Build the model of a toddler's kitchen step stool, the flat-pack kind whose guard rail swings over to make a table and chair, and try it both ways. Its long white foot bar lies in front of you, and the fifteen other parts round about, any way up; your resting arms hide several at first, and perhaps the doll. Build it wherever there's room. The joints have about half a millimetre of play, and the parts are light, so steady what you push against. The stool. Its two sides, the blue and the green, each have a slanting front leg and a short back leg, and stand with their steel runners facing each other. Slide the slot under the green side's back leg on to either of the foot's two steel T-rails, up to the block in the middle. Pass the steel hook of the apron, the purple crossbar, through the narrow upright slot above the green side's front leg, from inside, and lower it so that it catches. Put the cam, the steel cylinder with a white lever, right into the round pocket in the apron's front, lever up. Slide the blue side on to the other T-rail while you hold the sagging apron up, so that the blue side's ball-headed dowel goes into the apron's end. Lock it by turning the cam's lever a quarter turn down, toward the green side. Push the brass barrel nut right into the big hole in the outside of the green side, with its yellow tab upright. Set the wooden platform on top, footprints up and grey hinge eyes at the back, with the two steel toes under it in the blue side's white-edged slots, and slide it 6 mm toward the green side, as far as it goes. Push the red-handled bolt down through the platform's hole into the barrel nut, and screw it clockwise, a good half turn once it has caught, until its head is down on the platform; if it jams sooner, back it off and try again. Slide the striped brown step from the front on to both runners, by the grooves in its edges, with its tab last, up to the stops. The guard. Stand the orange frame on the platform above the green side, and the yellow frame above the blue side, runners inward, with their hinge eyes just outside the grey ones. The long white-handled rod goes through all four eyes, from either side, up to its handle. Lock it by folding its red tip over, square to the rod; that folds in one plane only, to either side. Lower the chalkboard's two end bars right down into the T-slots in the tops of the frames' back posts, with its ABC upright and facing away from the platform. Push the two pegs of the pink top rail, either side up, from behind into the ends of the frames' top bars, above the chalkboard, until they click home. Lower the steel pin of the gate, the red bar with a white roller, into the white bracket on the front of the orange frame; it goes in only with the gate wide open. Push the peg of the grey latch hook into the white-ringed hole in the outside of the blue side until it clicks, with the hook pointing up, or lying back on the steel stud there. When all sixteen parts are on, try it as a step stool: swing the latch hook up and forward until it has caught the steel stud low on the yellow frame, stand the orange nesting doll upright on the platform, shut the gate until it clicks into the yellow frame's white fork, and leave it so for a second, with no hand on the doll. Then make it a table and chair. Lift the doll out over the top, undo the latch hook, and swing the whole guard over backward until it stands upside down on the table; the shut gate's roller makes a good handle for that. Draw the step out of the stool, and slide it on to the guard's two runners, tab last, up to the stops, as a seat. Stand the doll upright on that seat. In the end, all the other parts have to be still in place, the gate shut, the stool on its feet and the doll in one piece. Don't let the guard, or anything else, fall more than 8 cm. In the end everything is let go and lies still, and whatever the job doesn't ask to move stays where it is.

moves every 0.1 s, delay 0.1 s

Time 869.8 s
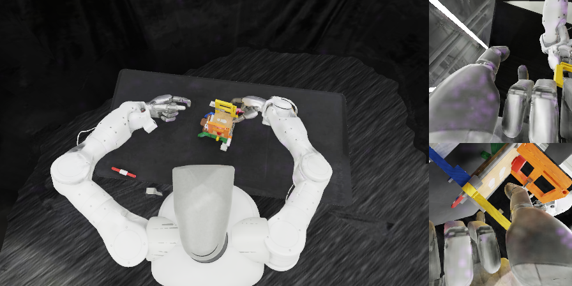C572 R519786379429564472525486404057e582732298 L469739368592477469538571560030e386706294

R507492505
R509491506501502500500
R509490506501503500500
R509490506500503500500
